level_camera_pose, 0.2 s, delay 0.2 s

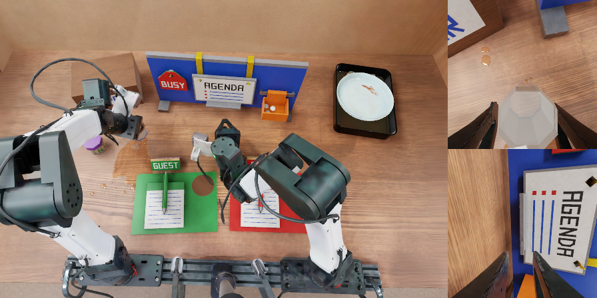R 8 727 440, -8 25 97, 4 -97 25, 26. L -269 743 453, 14 87 48, 96 0 -27, 54. Camera 799, 1 89 45, 100 -1 0
R502682360492525597504403525026 L433686363514587548596500473054

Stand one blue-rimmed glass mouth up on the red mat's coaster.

R502682360492525596504403525026 L433686363514587548596500473010
